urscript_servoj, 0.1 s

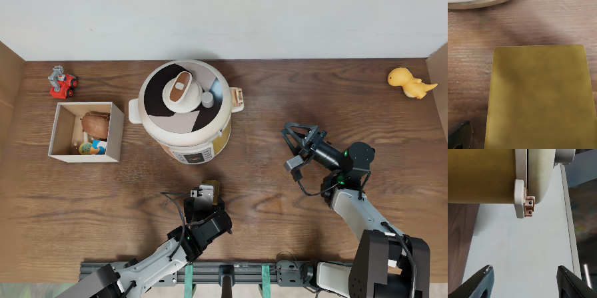R joints -9 95 36 54 -62 -93, 394 -167 214, 61 79 -4, 4 2 100, 46. L joints -58 86 24 3 -32 -45, 226 65 26, 68 -7 -73, -8 -100 3, 77. Camera 156 0 858, 27 1 -96, 0 -100 -1
servoj([-0.1570, 1.6545, 0.6336, 0.9439, -1.0841, -1.6171]) # right
rq_move(128) # right
servoj([-1.0128, 1.5060, 0.4122, 0.0503, -0.5499, -0.7785]) # left
rq_move(42) # left

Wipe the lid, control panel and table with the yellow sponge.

rq_move(126) # right
servoj([-1.0000, 1.4830, 0.4290, 0.0439, -0.6281, -0.7682]) # left
rq_move(40) # left
